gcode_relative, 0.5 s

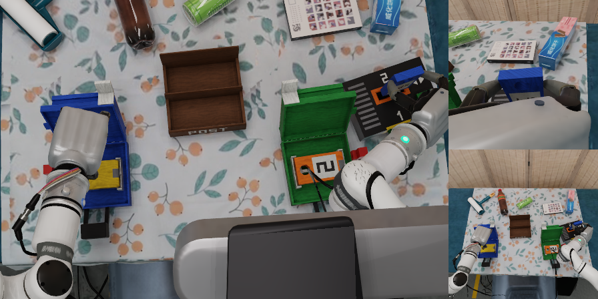R 494 -368 133, 84 31 -43, 27 -95 -16, 54, tips -9 66 129, -8 140 137, -14 92 79, -32 91 75, -51 96 71. L 405 200 158, 0 2 -100, 98 -19 0, 78, tips -4 50 136, -4 145 145, 8 87 85, 26 89 81, 44 95 78. Camera 203 -7 1102, 19 -1 -98, -8 -100 0

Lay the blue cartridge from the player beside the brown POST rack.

T1 G91 G1 X-21.2 Y20.8 Z6.9 A-9.2 B-0.8 C6.8 S8.9
T2 G91 G1 X0.0 Y0.0 Z0.0 A0.0 B0.0 C0.0 S84.3
